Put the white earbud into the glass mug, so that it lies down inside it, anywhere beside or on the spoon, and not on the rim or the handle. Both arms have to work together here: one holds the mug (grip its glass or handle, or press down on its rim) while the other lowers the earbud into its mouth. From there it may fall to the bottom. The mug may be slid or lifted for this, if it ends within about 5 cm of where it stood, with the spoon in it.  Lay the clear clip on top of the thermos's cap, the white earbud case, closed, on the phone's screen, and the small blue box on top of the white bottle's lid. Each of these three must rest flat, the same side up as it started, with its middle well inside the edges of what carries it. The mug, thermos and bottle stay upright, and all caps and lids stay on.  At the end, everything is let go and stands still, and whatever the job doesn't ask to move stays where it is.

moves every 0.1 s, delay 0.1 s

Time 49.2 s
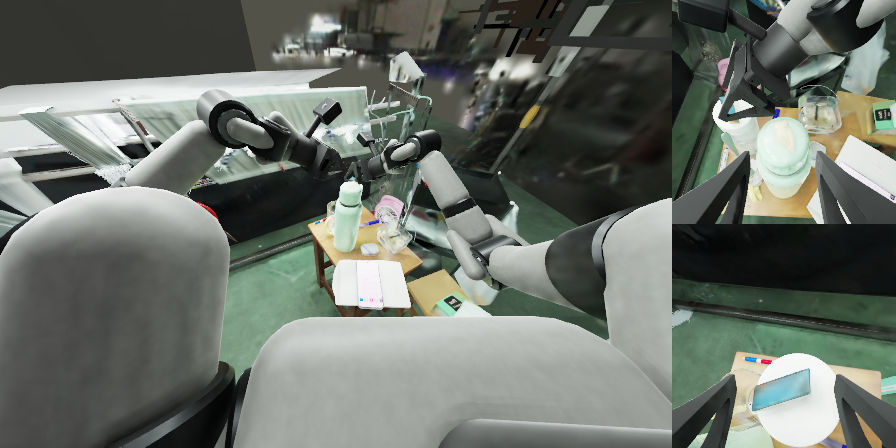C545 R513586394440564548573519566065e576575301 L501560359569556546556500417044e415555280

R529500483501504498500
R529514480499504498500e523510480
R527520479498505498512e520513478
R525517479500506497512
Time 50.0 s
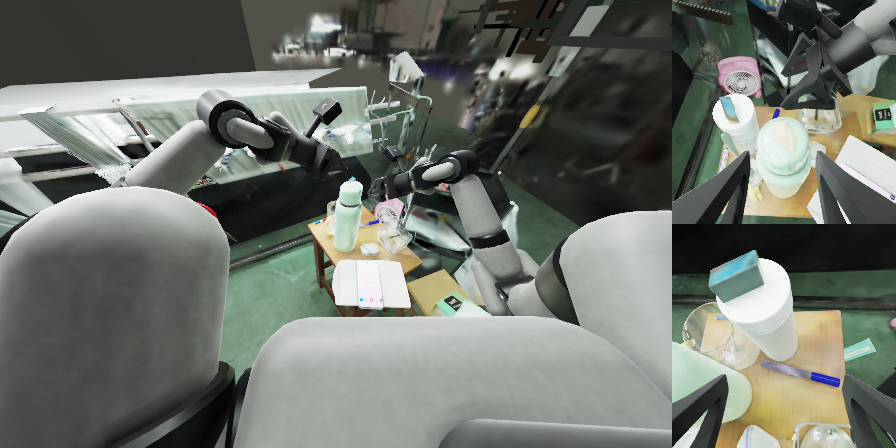C545 R533594379453567557583513554075e585587286 L501560359569556546556500417044e415555280

R503527475499509497500e489526473
R503527477500510496500
R499526477500509497500
R495529477499510496500
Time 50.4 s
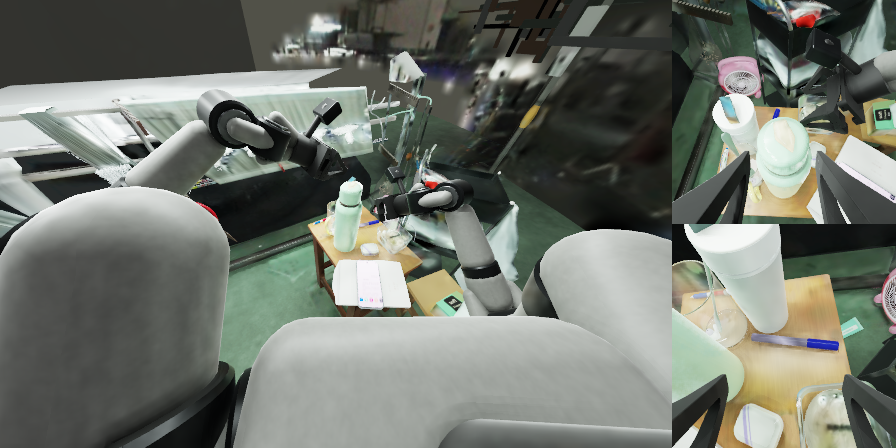C545 R536605370464569562590509542075e580598275 L501560359569556546556500417044e415555280

R493527478499511496500e462527471
R491524479499509498500
R494514486500506499500
R495510490500506499500
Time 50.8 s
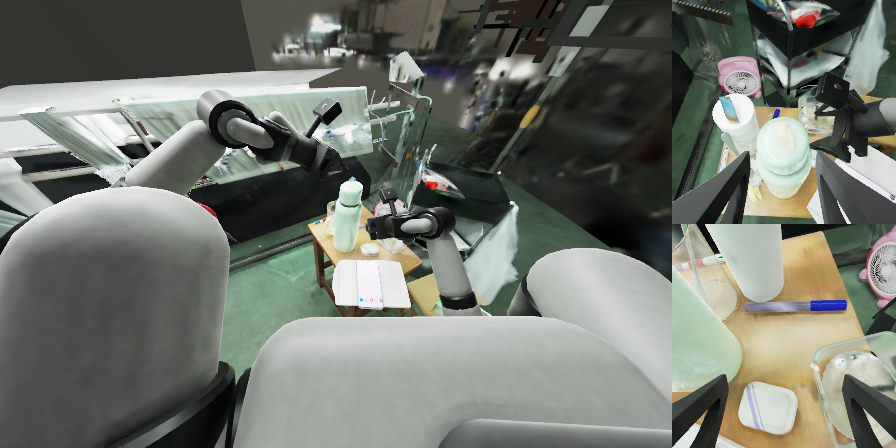C545 R534616362476572565595504530075e569607265 L501560359569556546556500417044e415555280

R495508492501506498500
R493509491500505499500
R496507493500505499500
R497504495501504499500
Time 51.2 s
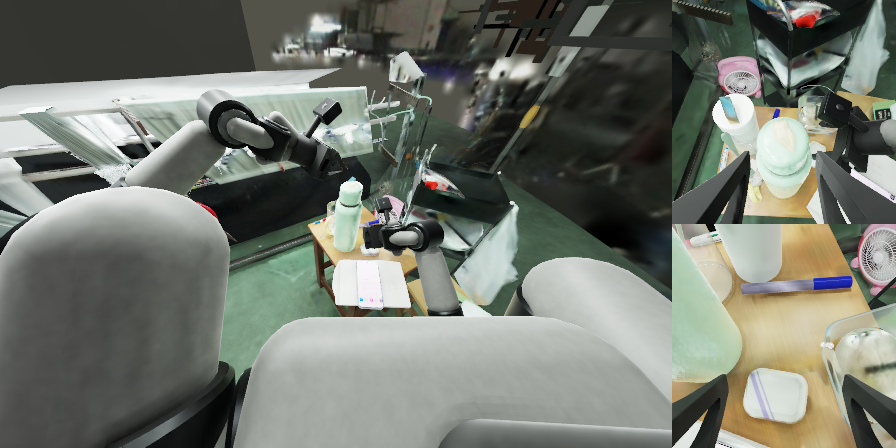C545 R532621358483573566597501523075e563610259 L501560359569556546556500417044e415555280

R497502496501503500500
R498503496501503500500
R498502497501503499500
R497502496500503499500e483502492
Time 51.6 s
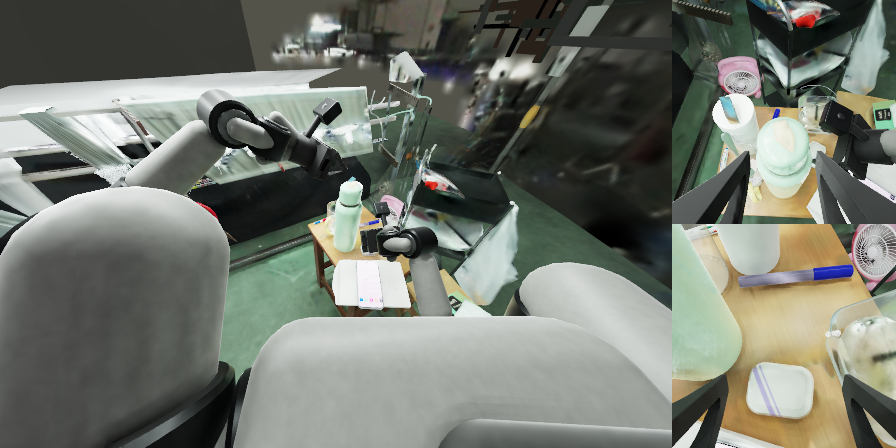C545 R531624356487573567598500519075e559611255 L501560359569556546556500417044e415555280

R498501497e483502493
R497499497
R499498499
R500497500
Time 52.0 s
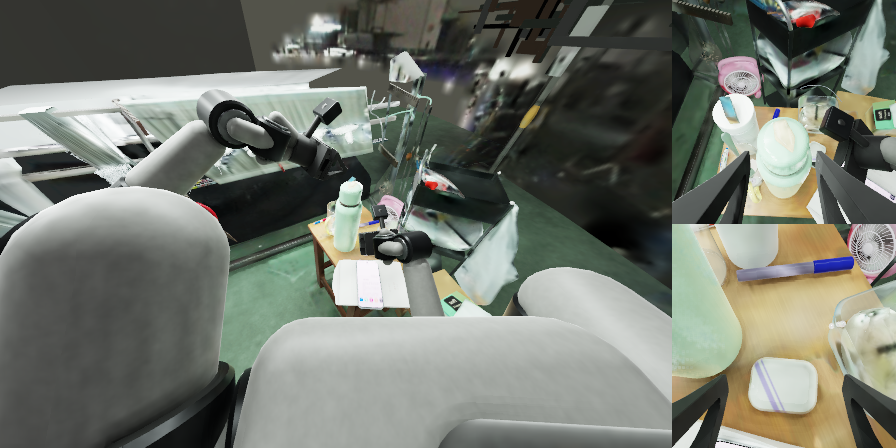C545 R530625355489573568599499517075e555612253 L501560359569556546556500417044e415555280

R500497501
R500497501
R500497500
R500497500
R500498500
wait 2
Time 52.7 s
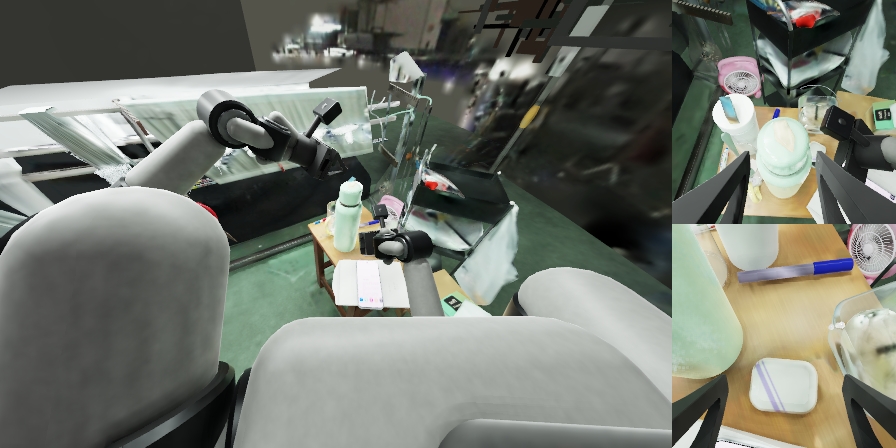C545 R530624355489573568599499517075e555612253 L501560359569556546556500417044e415555280

R500511503
R499524505
R499530503
R502528500e494501488
R502519501e490501490
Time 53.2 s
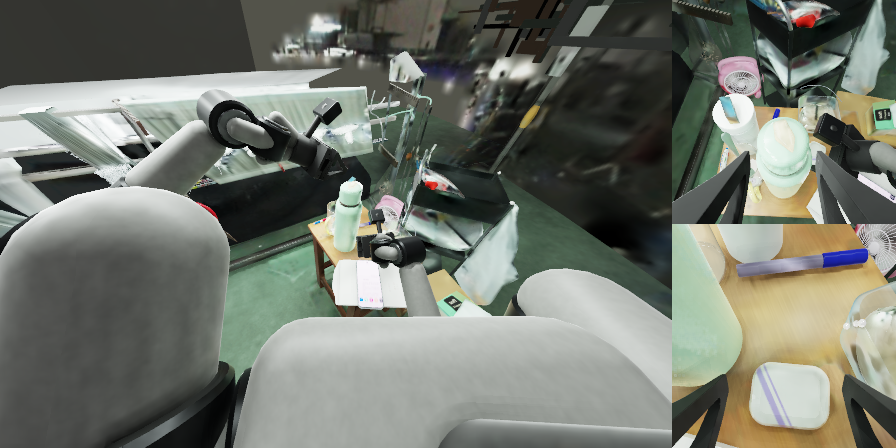C545 R529631357488572569599500517075e555612251 L501560359569556546556500417044e415555280

R499515500
R498510501
R499509501
R500507501
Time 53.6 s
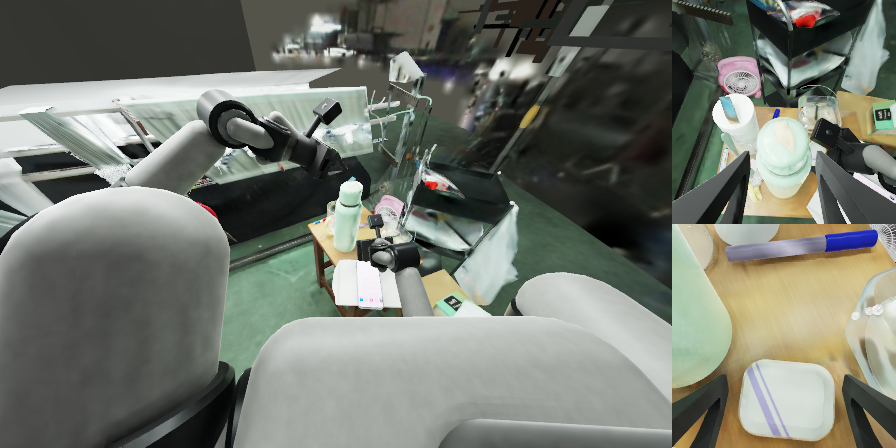C545 R529636358489572568599499517075e553613249 L501560359569556546556500417044e415555280

R501507501e492500495
R501505501501500500495e492500496
R499503500500500500495
R499503498499500500492
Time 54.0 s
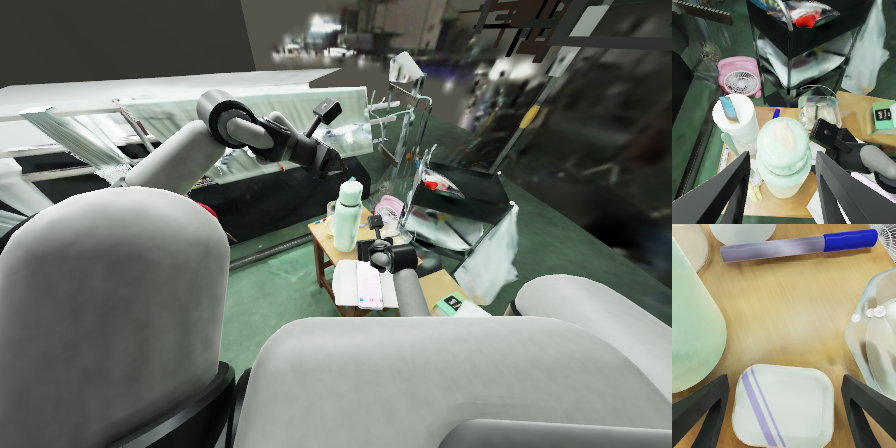C545 R530637359489571569599499517073e551613248 L501560359569556546556500417044e415555280

R500502499500500500492
R500502499500500500492
R500502499500500500492
R500502499499500500492
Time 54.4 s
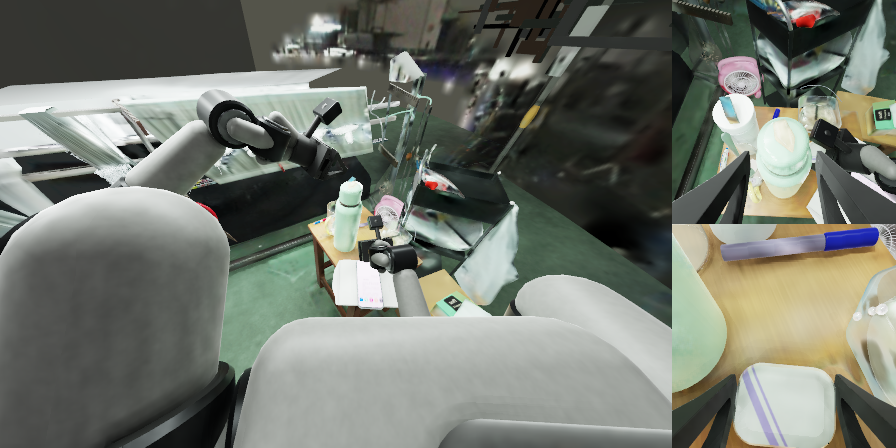C545 R530638358489571569599499517064e551613248 L501560359569556546556500417044e415555280

R500502499499500500495
R500502500500500500495
R500493499500500500506
R500486498
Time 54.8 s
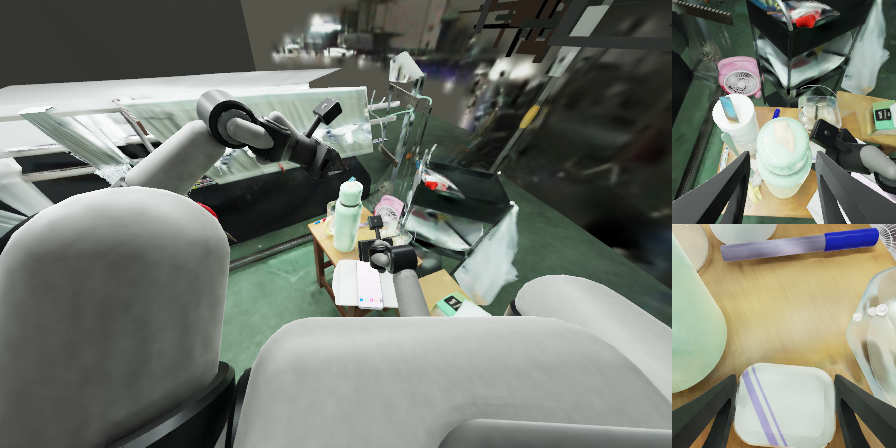C545 R530638358489571569599499517063e551613248 L501560359569556546556500417044e415555280

R500479499
R500474502
R501470505
R500471504
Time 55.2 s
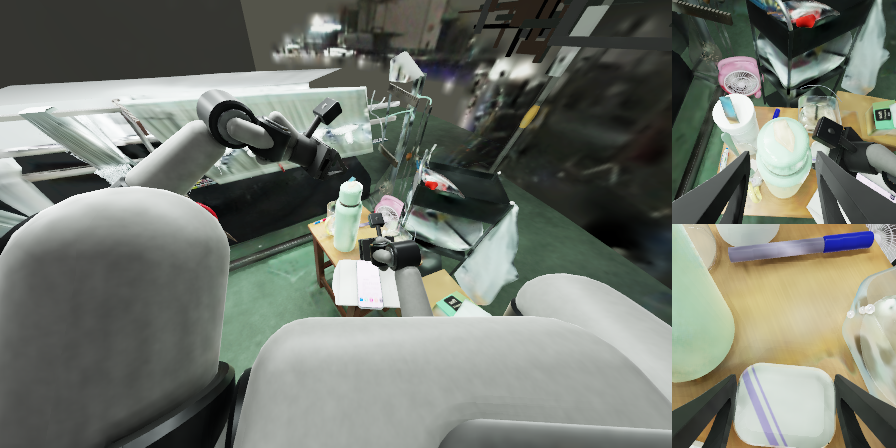C545 R530633357489573567599499517063e551613249 L501560359569556546556500417044e415555280

R500479504
R500488504
R501493503
R501494502
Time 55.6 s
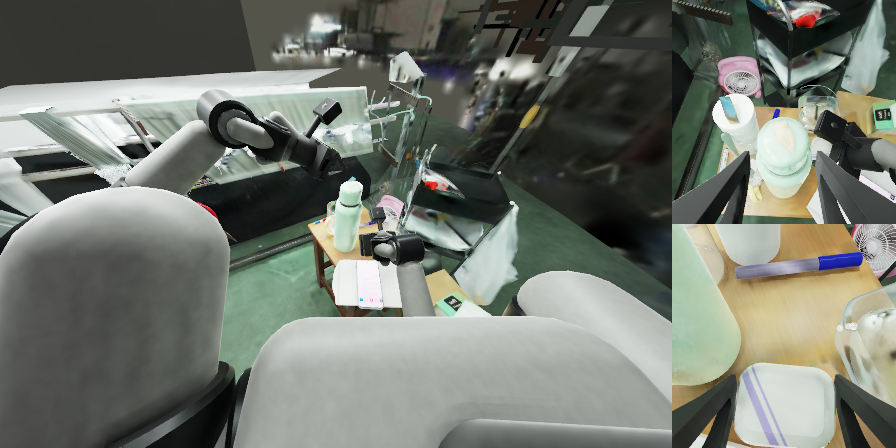C545 R530628357489573568599499517063e551612252 L501560359569556546556500417044e415555280

R501494502
R501493502
R500494502
R500496502
R499498501
hold
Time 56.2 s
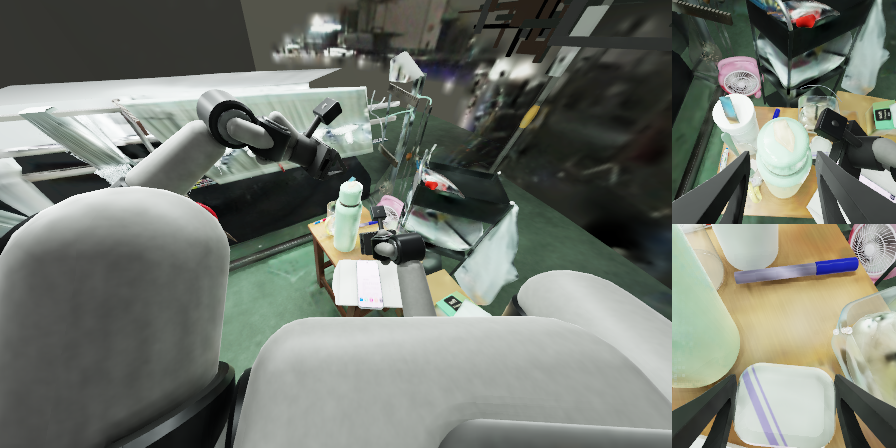C545 R530627357489572568599499517063e552612252 L501560359569556546556500417044e415555280

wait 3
R499498496500492500500
R498497492500485500500
R499497489500481499500
R501499487499482498500
R499498483500481499500
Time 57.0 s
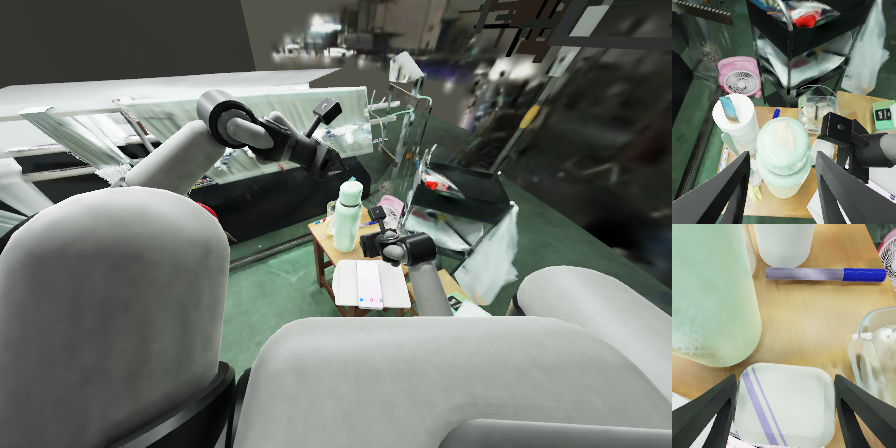C545 R527626354473572564593501537063e565610253 L501560359569556546556500417044e415555280

R501497482501482498500
R502499476500482496500
R501500471500482496500
R499503466500484497500
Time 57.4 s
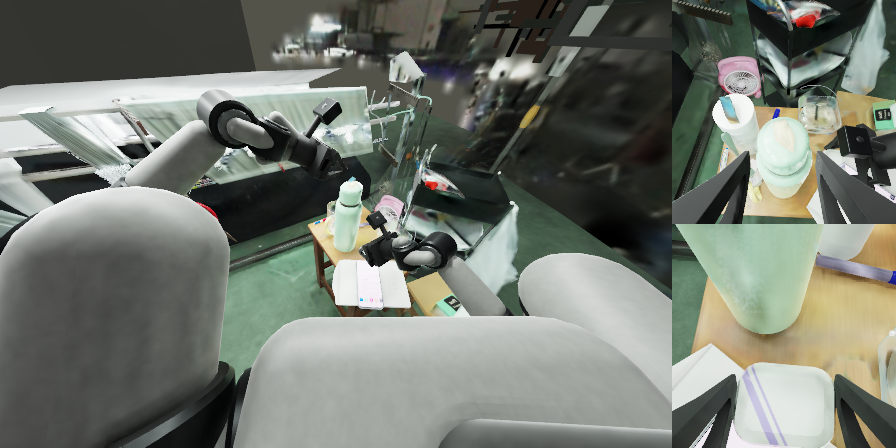C545 R524624345457571556580502560063e594595257 L501560359569556546556500417044e415555280

R504505468501488497500
R504504473501490497500
R504502483500493497500
R503503489501496498500
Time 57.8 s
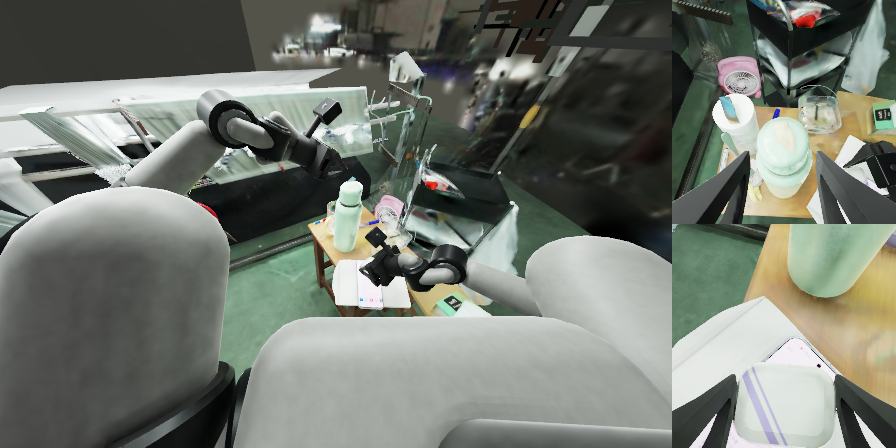C545 R524627332450573547569501572063e612571262 L501560359569556546556500417044e415555280

R500506490501497500500
R499509487500497500500
R499508490500497500500
R499506491e502490503
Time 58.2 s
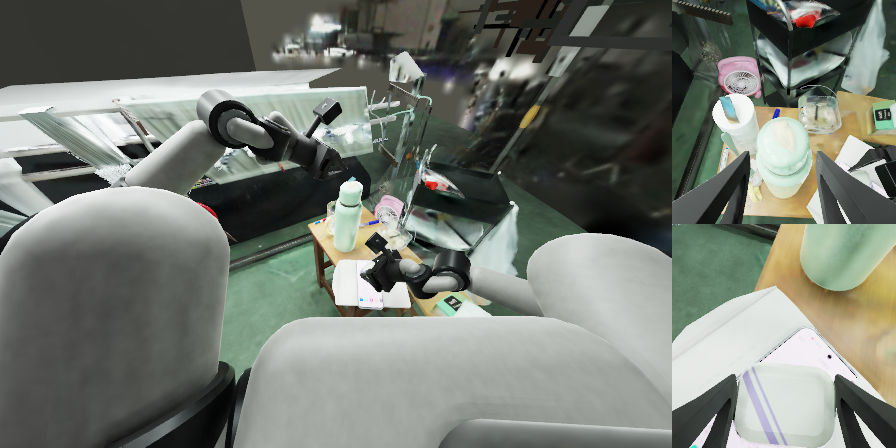C545 R524628329448572547566499575063e614567263 L501560359569556546556500417044e415555280

R500506496e501490505
R504506503
R504507505
R502505502
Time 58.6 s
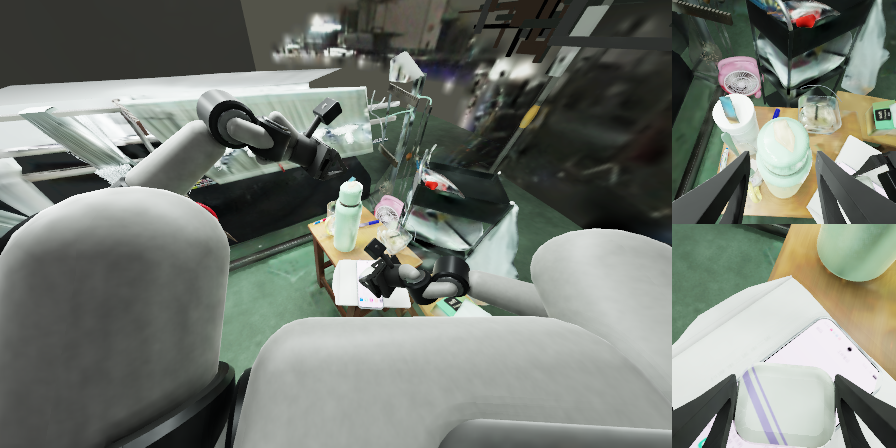C545 R523630327447572545564500577063e614565263 L501560359569556546556500417044e415555280

R501506500e499495504
R500507499e499495505
R503504503501500499523
R502500504501500499523
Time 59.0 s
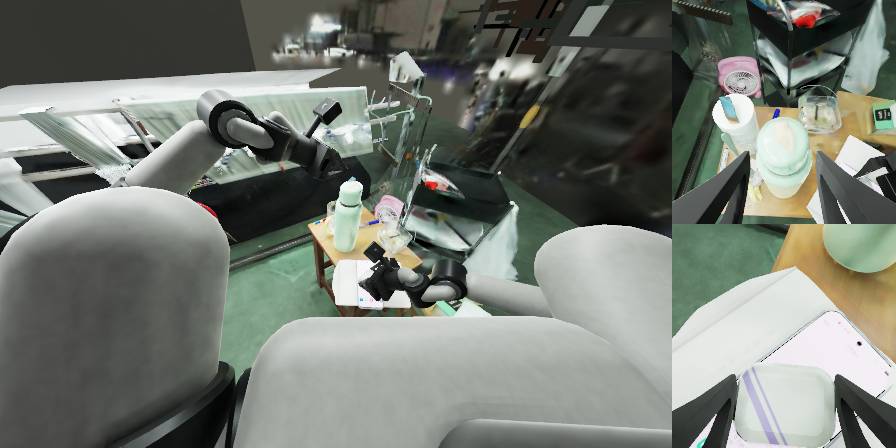C545 R523633326447572544564501577067e614564264 L501560359569556546556500417044e415555280

R502500502500500500515
R502501502
R502502501
R502502500
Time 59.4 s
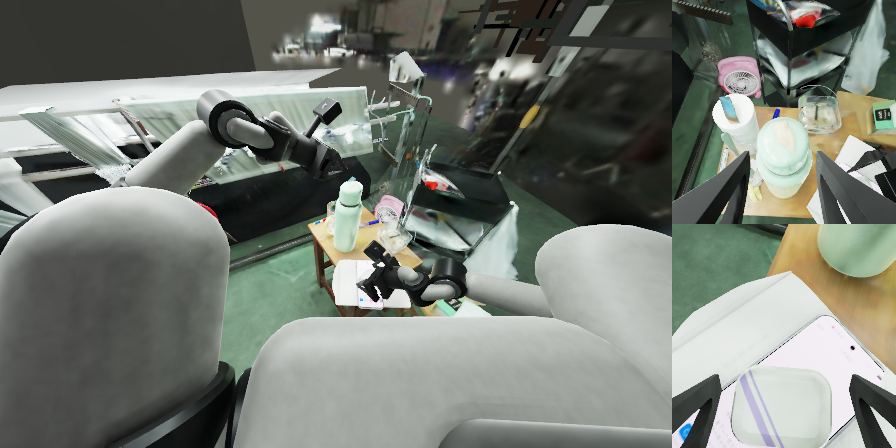C545 R523633327447572545564500577085e613564265 L501560359569556546556500417044e415555280

hold
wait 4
R501493499
R503487498
R506473496
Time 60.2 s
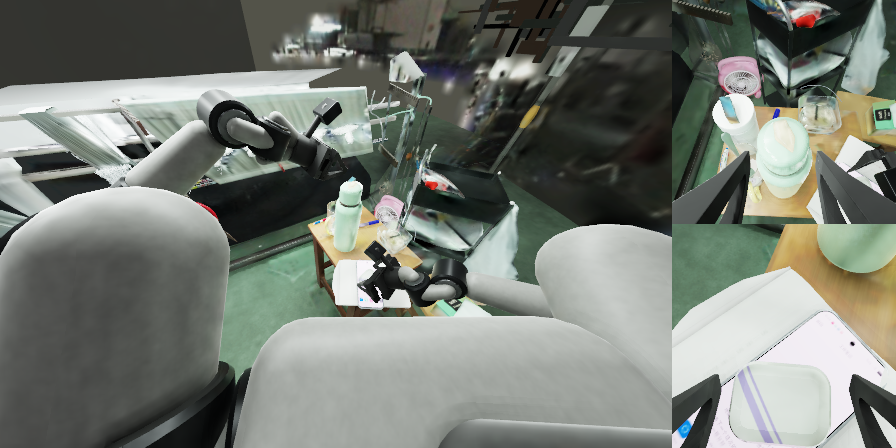C545 R523632326447572544564501577085e614562265 L501560359569556546556500417044e415555280

R508461496
R506472499e505464505
R504489501
R501498501
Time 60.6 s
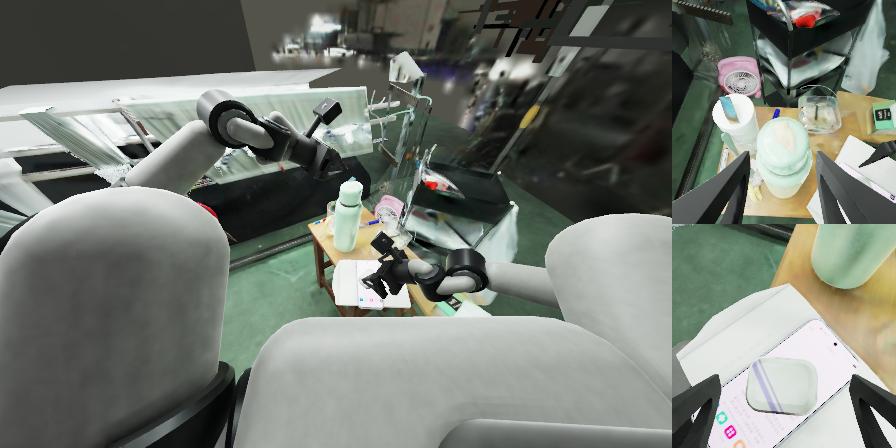C545 R525622325446572544564500577085e616551265 L501560359569556546556500417044e415555280

hold
hold
hold
hold
hold
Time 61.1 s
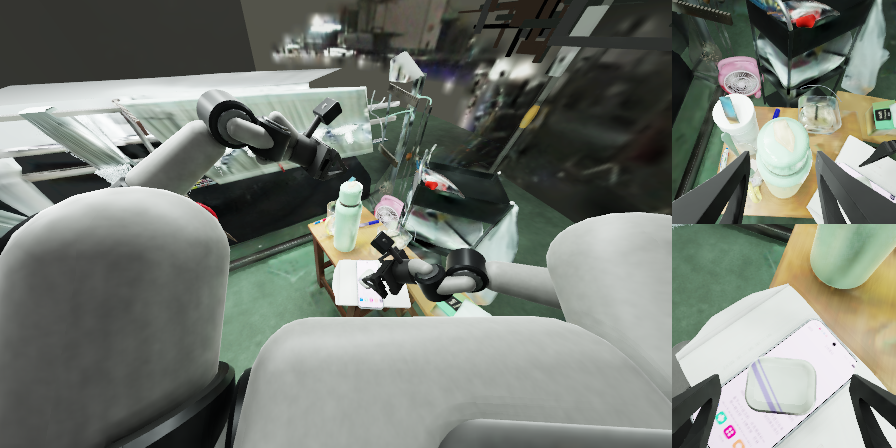C545 R526622325447572545564500577085e616551265 L501560359569556546556500417044e415555280

hold
hold
hold
hold
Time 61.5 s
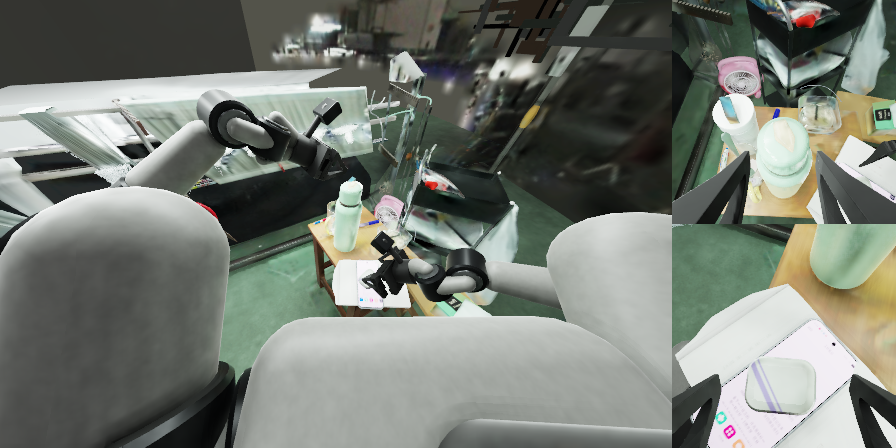C545 R526622325447572545564500577085e616551265 L501560359569556546556500417044e415555280

hold
hold
hold
hold
